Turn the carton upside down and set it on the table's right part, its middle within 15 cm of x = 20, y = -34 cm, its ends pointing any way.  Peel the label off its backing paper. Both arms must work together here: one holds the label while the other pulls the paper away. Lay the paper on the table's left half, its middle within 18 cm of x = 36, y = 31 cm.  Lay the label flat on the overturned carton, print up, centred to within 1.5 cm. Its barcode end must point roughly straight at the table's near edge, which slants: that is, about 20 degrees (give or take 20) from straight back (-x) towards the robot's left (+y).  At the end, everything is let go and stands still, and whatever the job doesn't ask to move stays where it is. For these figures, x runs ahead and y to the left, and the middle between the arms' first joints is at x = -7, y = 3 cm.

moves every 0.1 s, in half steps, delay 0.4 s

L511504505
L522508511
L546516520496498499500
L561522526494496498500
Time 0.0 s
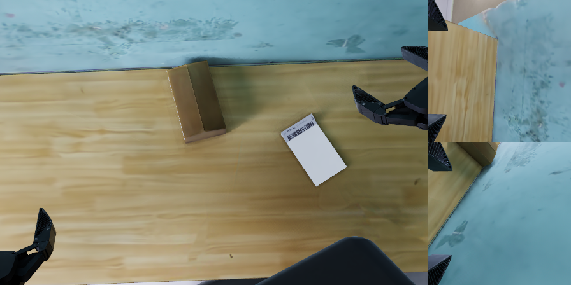C577 R567721333448557564578501563108e612710218 L416723272489559580599501512109e467712162

L558514530
L556516529499500498500
L558520530499496498500
L571520533499498498500
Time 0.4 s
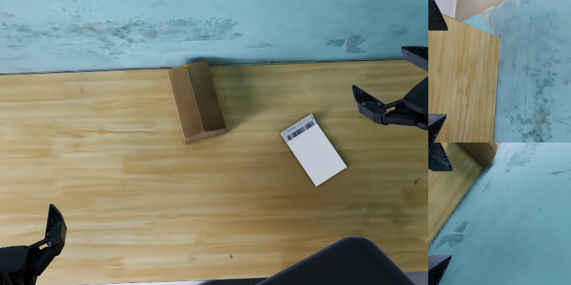C577 R567721333448557564578501563108e612710218 L423726275487561578599502515109e470712163

L551512523e505504510
L551512525499500498500e502504513
L551518525496498499500
L571520533497500497500
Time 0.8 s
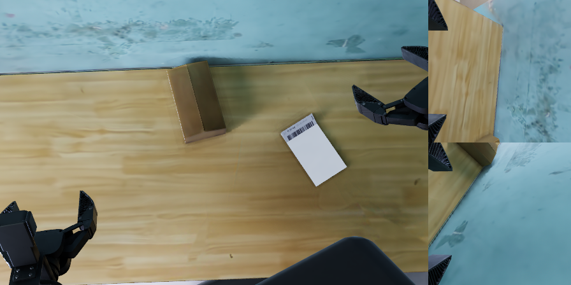C577 R567721333448557564578501563108e612710218 L433730280485562577598502518109e474714167

L548514522
L551514525499500498500
L554520528496496499500
L573524534497498497500
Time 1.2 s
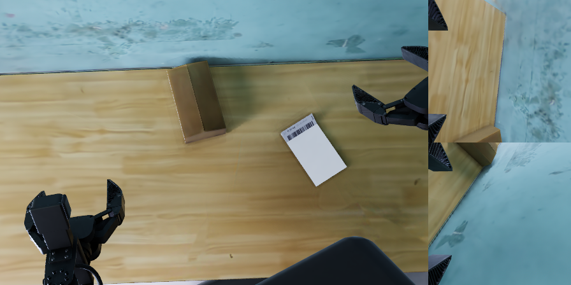C577 R567721333448557564578501563108e612710218 L444733285484564575598502519109e477715170

L550514523
L550516523497500497500
L552520528496496499500
L571522533497498497500
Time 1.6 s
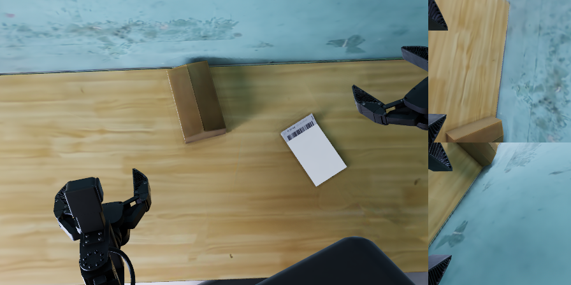C577 R567721333448557564578501563108e612710218 L454737290483566573598501522109e483716174

L544514521
L541514523498498499500
L552518528
L565524534496498499500
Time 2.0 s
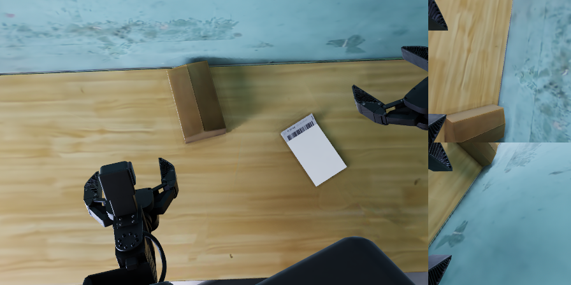C577 R567721333448557564578501563108e612710218 L465741295482568572597501523109e487717178

L544516521e485506523
L538514528
L544520536498498499500
L560524538
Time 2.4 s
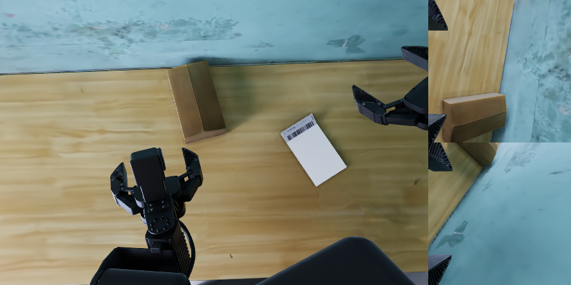C577 R567721333448557564578501563108e612710218 L475745300481569570597501526109e486718181

L536516527
L529512523e482504526
L524512526e481504530
L522512525498500501500
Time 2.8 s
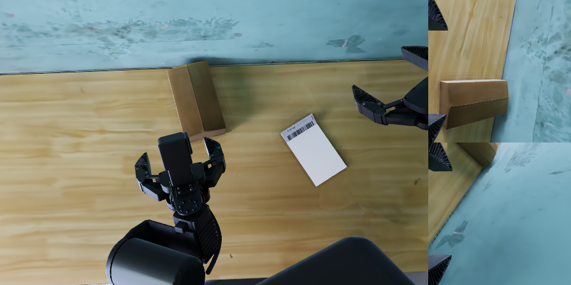C577 R567721333448557564578501563108e612710218 L483748306480570569596501527109e484718186

L519510522
L519506520e479502521
L513506514e470502516
L507506512
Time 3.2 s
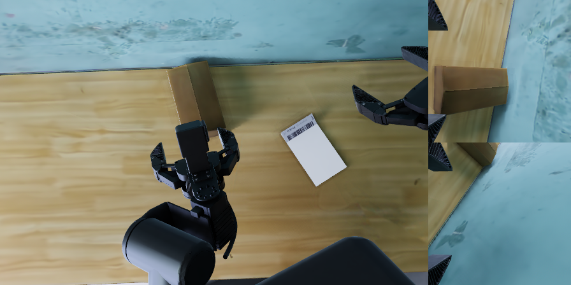C577 R567721333448557564578501563108e612710218 L488751310480571568596501527109e482719191

L507504510
L508504509
L507502510e469500514
L509504511e459498517
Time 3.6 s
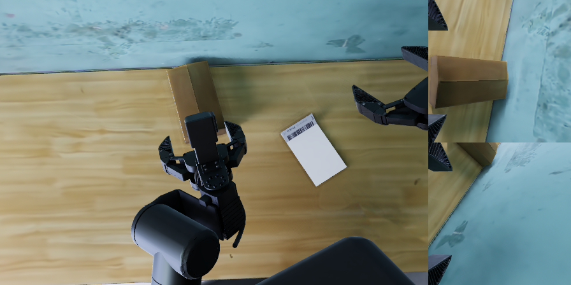C577 R567721333448557564578501563108e612710218 L491752313481571568596501527109e479719195

L500502508
L503500503
Le489500501
Le489500501
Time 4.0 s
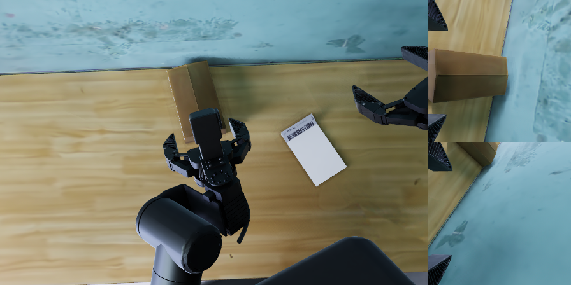C577 R567721333448557564578501563108e612710218 L492753315480571568596501527109e477719197

hold
hold
hold
L500506508
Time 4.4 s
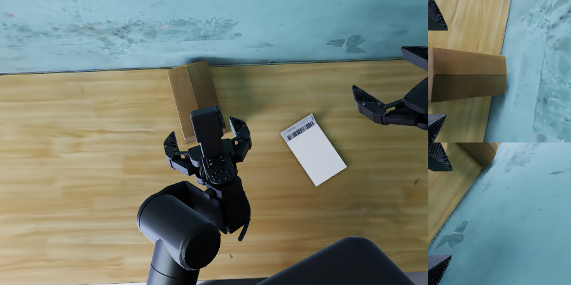C577 R567721333448557564578501563108e612710218 L492753315481571568596501527109e474719198

L499510518
L497518532
L497522539e464492537
L497518526e455492533
L489516522
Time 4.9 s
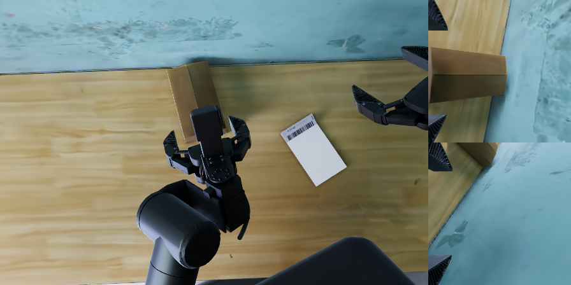C577 R567721333448557564578501563108e612710218 L492754317481571568596501527109e472718200

L494516519
L495516517
L496514513e472492519
L497510512e465490519
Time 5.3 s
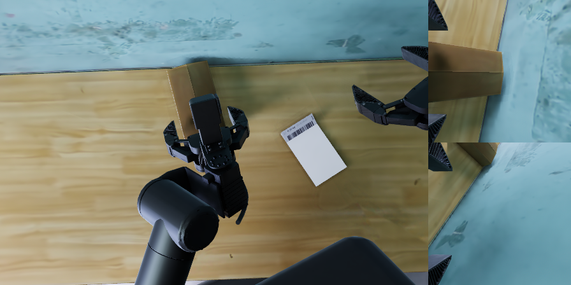C577 R567721333448557564578501563108e612710218 L492758323481571568596501527109e468717206

L491506508
L498504508
L498508508
L497508510e477492514
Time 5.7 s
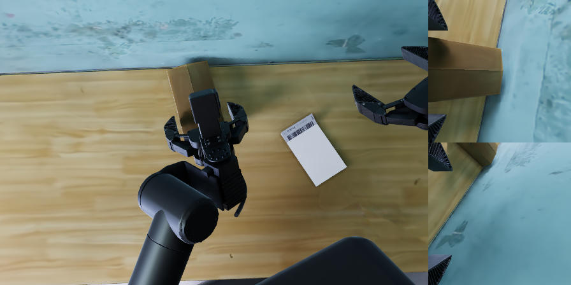C577 R567721333448557564578501563108e612710218 L491761325481571568596500527109e465717208

L497508510e473490515
L492506506
L498502501
hold
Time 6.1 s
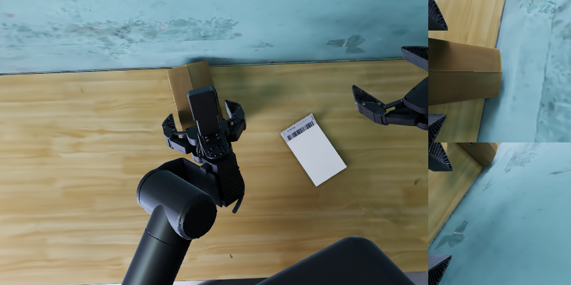C577 R567721333448557564578501563108e612710218 L491762327481571568596500527109e463716210

hold
hold
R497502497499500504500 L498500499501500498460
R493502494496502507500 L498500499500500500460
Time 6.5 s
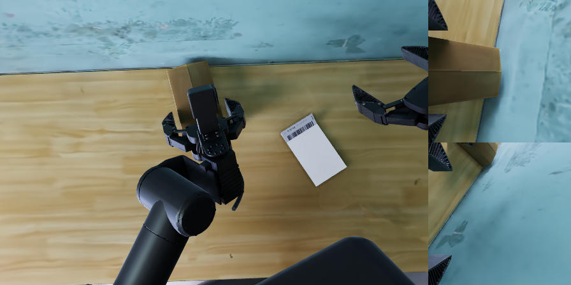C577 R567721333448557564578501563108e611710217 L491763328481571568596501527109e461715212

R485508487491504516500 L500500500500500500460
R478506483489506524500 L500500500500500500470
R473510479485506529500e466508488 L501490498500500500479e479492508
R471510477482508532500e466508488 L502480494500500500478e473492507
R478514477480510532500 L501462490503500497478
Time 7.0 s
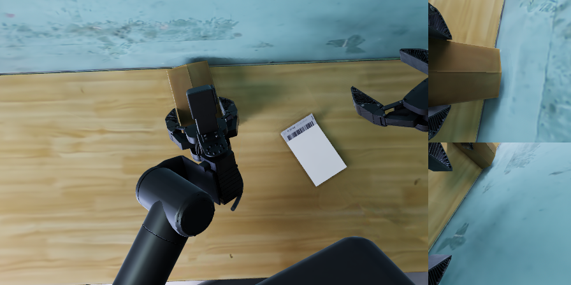C577 R565722332446556562578507562108e609710216 L490763327481571568596501527083e460714212

R473512478482510534500 L506450485505500491490
R471512477482508534500 L510454480506502481490
R483518474480508532500 L514460481506502473490
R478520475480510532500e526476462 L513472483506500466490
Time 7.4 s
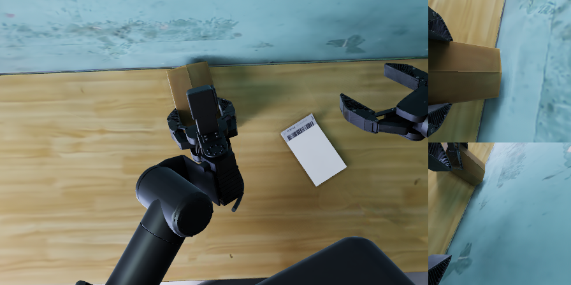C577 R559724327437551558577532556108e603712213 L491760326482571568596499527083e457714212

R479522473480510532500e524474459 L519478485508502465490
R476524468480506532500 L517486484509502463490
R472522469480506532500 L519486485507502462490
R469520470478508531500e516476467 L515486484507500462490
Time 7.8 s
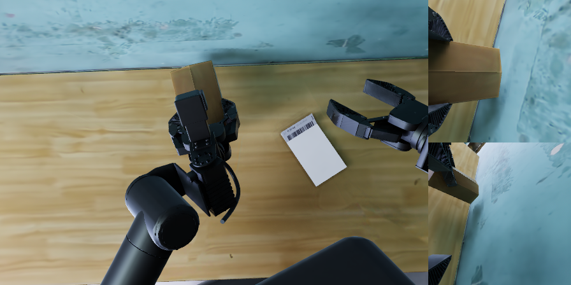C577 R552725322428540557568557547108e602710208 L495751323496570571595481525083e453714206

R468522468478506533500e518474468 L517484484507500462490
R468524466480506534500 L518486482507502462490
R468522468480506534500 L517484484507502462490
R465518469480506534500e509480478 L515486484507500462490
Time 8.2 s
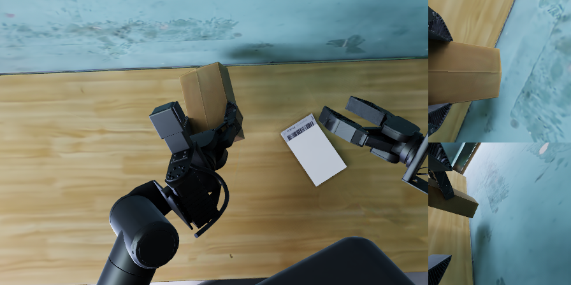C577 R546727317423529556554576535108e605706201 L499748320516564575586454521083e451714197

R467518470480506534500e512482481 L517486486507502462490
R466522465480506534500 L517488484507502462490
R466520467480506534500 L515488486507500462490
R464516473480506532500e503492490 L517490484505502462490
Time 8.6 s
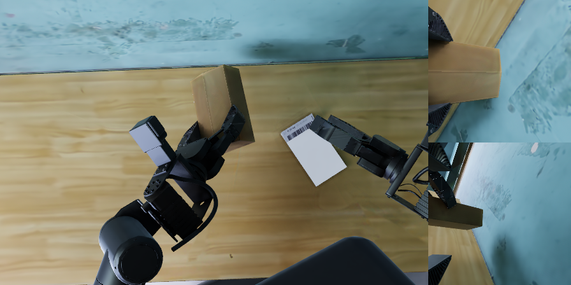C577 R540730312420517557535591522108e606702196 L504744317534553578571431516083e450714189

R463516477481506530500e506494495 L517490484504502464490
R458514486485504523500 L515490486506502464490e519504477
R462512495489502516500 L517490486506502464490
R474502503495502511500e516506517 L509496490502500478490
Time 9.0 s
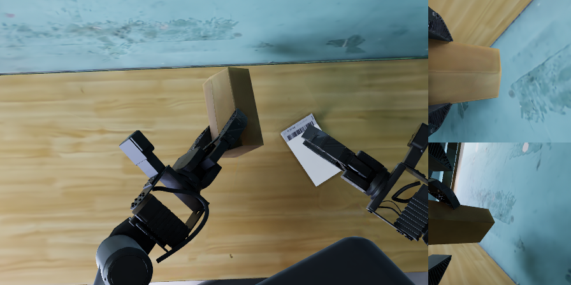C577 R533732307420505560513599508108e605700193 L509740314549537579549413510083e451713183

R483502508e533502522 L509494490502500480490
R483504501 L513488491505500474490
R484502504 L513494491503500476490
R491500504e527500521 L506498493501500488490
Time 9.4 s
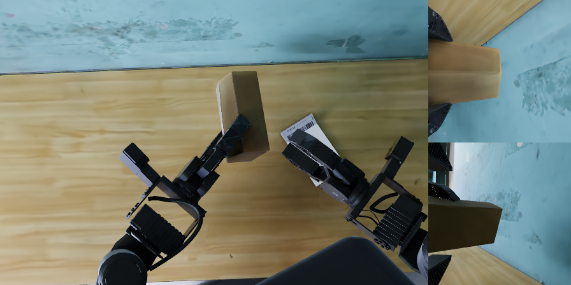C577 R527734306421500562500600500108e606700193 L512739312556522580529405506083e454714180

R495500503e541494523 L506496495501502490490
R495504494 L506494495502502486490
R497502495 L507494496503500484490
R501502496e532492518 L507492496504500487490
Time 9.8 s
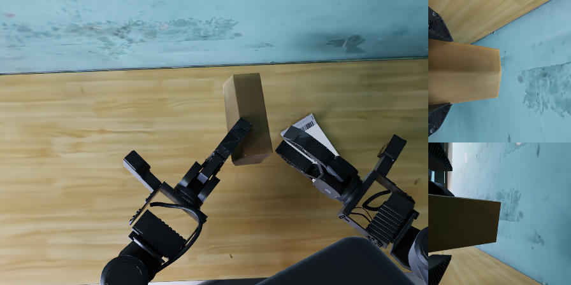C577 R525734307422500562500600500108e610701196 L514736310559512580515401503083e455714179

Re541490524 L508494494502500486490
R496502493 L506496495501502488490
L505498497502502494490
Re517496513
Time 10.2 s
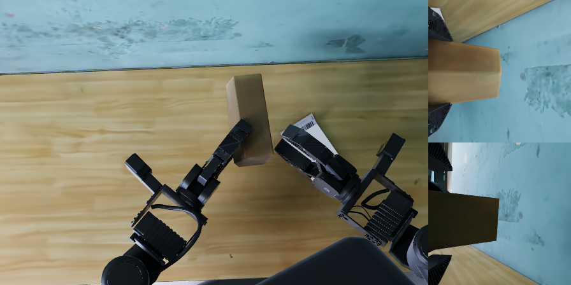C577 R525734307422500562500600500108e614700199 L515735309561504579506400501083e456714179

Re519496514
hold
hold
hold
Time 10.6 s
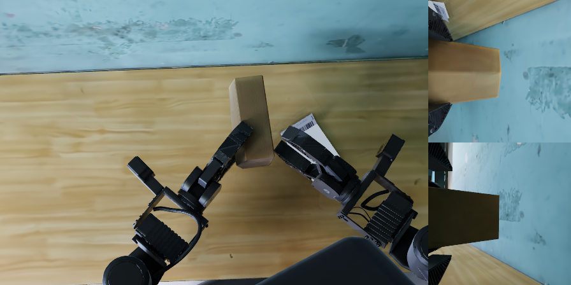C577 R524735307421500561500600500108e618699201 L516735309561501579501400501083e457715179

hold
hold
hold
hold
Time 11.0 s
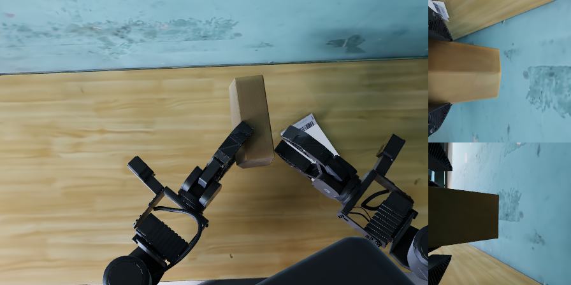C577 R524735306421500561500600500108e619698202 L516735309561501579501400500083e457715179

hold
R490500507
R481500515
R472500523e501518534
R472502523e504518537
R474502517
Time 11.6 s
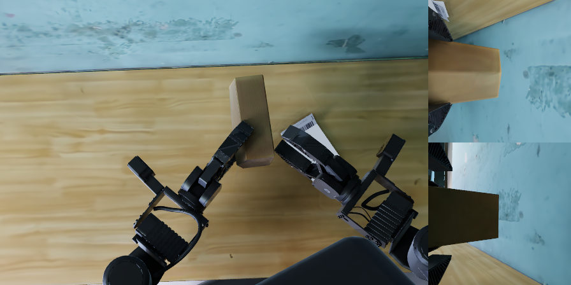C577 R524735307421500561500600500108e620699203 L516735309561501579501400500083e457715179

R481500515
R485500514
R486502513e504508522
R488502511e509506526
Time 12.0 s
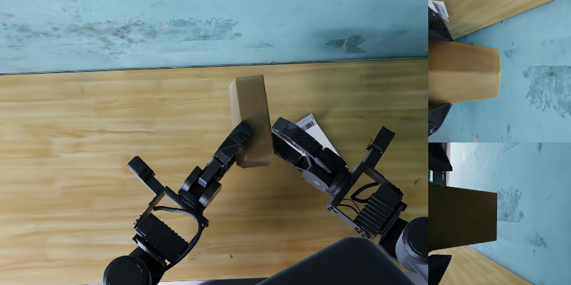C577 R519735310421500561500600500108e619702207 L516735309561501579501400500083e457715179

R488502507
R490502507
R491502510
R494502507
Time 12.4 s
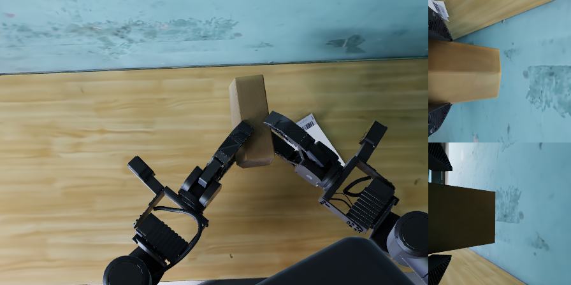C577 R516734313421500561500600500108e619703210 L516734309561501579501400500083e457715179

R497502503
Re504500507
Re506500508
hold
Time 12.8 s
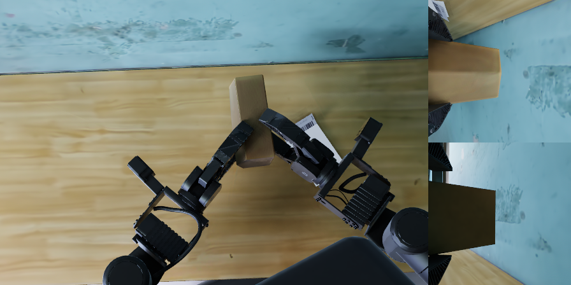C577 R514734314421500561500600500108e619704213 L516734309561501579501400500083e457715179

hold
R499500502500500500460
R501500502500500500460
R500500500500500500460
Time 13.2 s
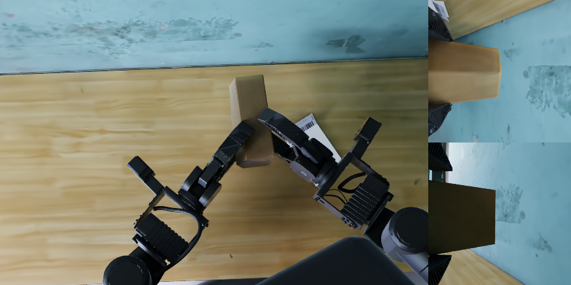C577 R514735314421500561500600500108e619704213 L516734309561501579501400500083e457715179

R500502500500500500474
R500500500500500500479
R500500500500500500479
R500500500500500500479
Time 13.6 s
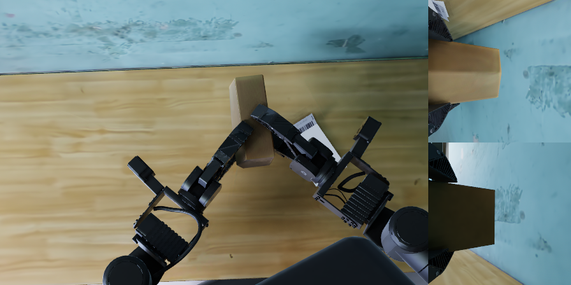C577 R514734314421500561500600500082e619704214 L516734309561501579501400500083e457715179

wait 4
L501500498498500499526
L501500498498500499526
L501502498500500500523
L498506499500500500512
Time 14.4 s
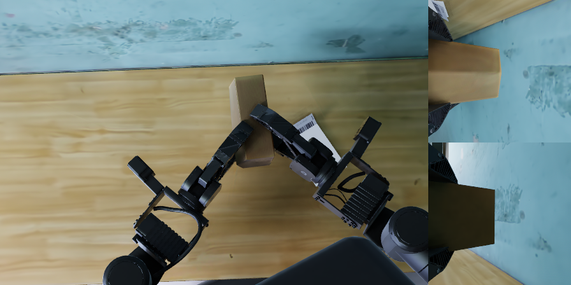C577 R514735314421500561500600500082e619704214 L516734309561501579501400500083e457715179

L498506499
hold
hold
hold
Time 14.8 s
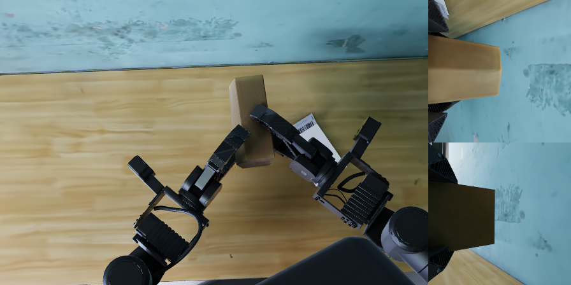C577 R514735314421500561500600500082e619704214 L516734309561500579500400500109e457715179

R504500501 L499500498
R506500500 L495500494
R524502503501500498490 L483500478
R540502505499500496490 L473500465
R555504510500500485490 L466500453502500507500
R561508512503500476490 L466496446505500512500
R563512512503502468490 L476492453510502522500
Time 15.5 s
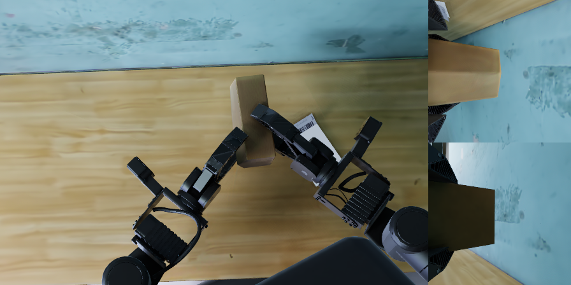C577 R516735314421500561500600500082e621703214 L515734307561500579500400500109e455713176

R559514513504502464490 L490490464512504529500
R555510512505502462490 L499484475516504532500
R555512512504502459490 L504484478515504534500
R553510511503502461490 L506484481515504534500
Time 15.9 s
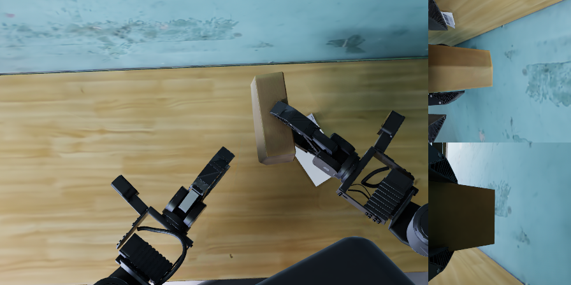C577 R528737317422512562516599501082e628698214 L508734298562503579510401497109e450710169

R555510512505500462490 L506482481517504534500e494486477
R554512514505500462490 L506484481517504534500e496486478
R554512514503502461490e518482503 L506484479515504534500
R553510511503502461490e513484504 L504482480515504534500
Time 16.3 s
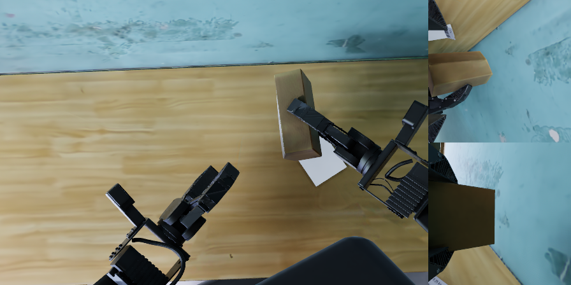C577 R539741319430533563543590502082e635692215 L509731293562510577533407485109e446706164

R552510513505502462490 L506482479517504534500
R552512513505500460490 L508484479517506534500
R551512511503500461490 L511484478515506534500
R550510513503500461490 L508482479517504534500
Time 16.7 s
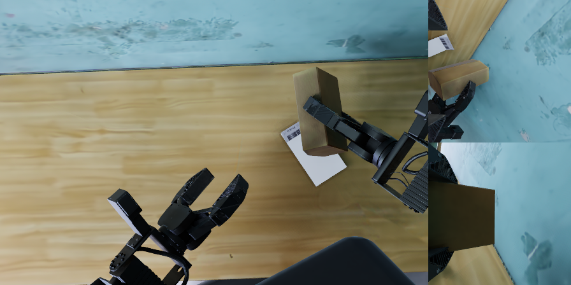C577 R550744322442550565567574503082e639687217 L509729290561517577555421474109e444703160

R552510513505500462490 L511482478518506532500
R552510515505500462490 L510486480514506529500
R552510515503502461490 L507486483511504526500
R548510514505500462490e501506523 L508490486507502519500
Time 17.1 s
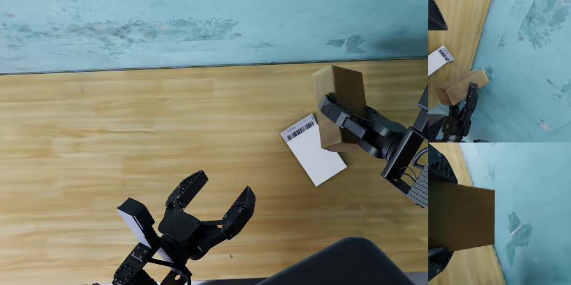C577 R561748324459563566586552504082e642684220 L510726286558523578573442464109e440699158

R546510513505500462490e498508522 L507492490505502512500e502496492
R547520512502502465490 L506496493
R542526512502500471490 L503496497
R527522508501500482490
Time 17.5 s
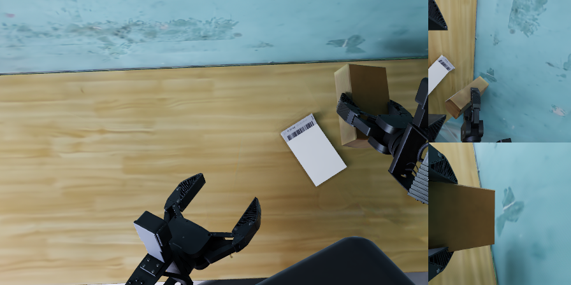C577 R573751327479569569597525504082e644683225 L511724283555527579581460458109e437696157

R518522503501500490490
R514524502
R515526500499500496490
R513522500
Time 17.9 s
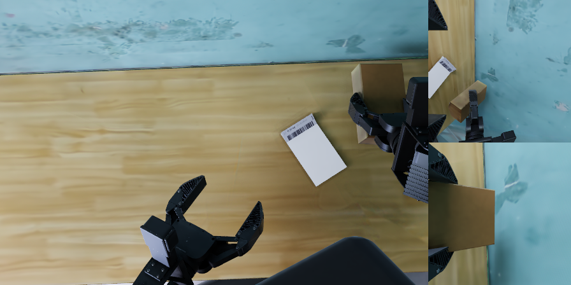C577 R582755329494571570600505503082e644684228 L511724282554528579582462457109e438695156

R510516501501500496490
R506510500
R502510499
R504510501
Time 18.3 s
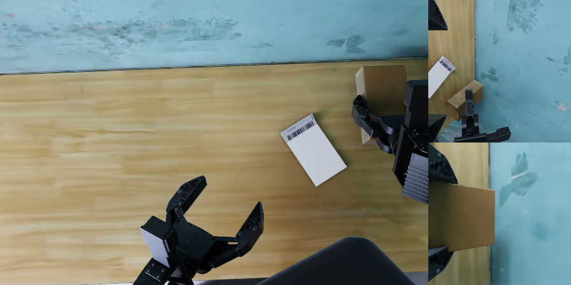C577 R584759330496571570600502504082e644685229 L511723282555528579582462457109e438695156

R506512502
R504512499
R504512499
R502506499
